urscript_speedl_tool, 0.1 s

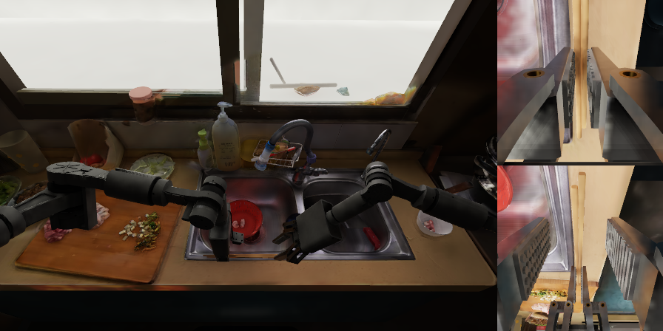R 91 652 286, -54 84 0, 1 0 -100, 39. L -65 691 286, 0 100 -1, 0 -1 -100, 8. Base. Camera 938, 0 73 68, 100 -1 0

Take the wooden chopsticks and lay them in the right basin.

speedl(in_tool([-0.003, 0.003, 0.004, 0.00, 0.00, 0.00]), a=5) # right
rq_move(127) # right
speedl(in_tool([0.000, 0.000, 0.000, 0.00, 0.00, 0.00]), a=5) # left
rq_move(250) # left
set_base([0.000, 0.000, 0.00])
